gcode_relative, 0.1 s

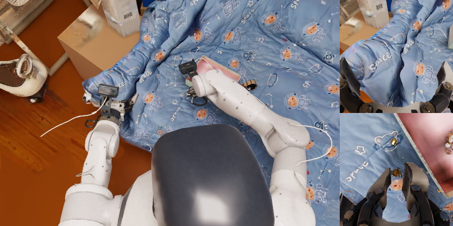R 513 -45 80, 28 13 -95, 41 -91 0, 17. L 459 247 195, 95 -13 -28, -13 -99 0, 126. Camera -5 43 1239, 34 1 -94, 4 -100 0

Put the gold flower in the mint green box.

T1 G91 G1 X6.2 Y-14.1 Z0.7 A0.0 B-0.1 C3.3 S0.0
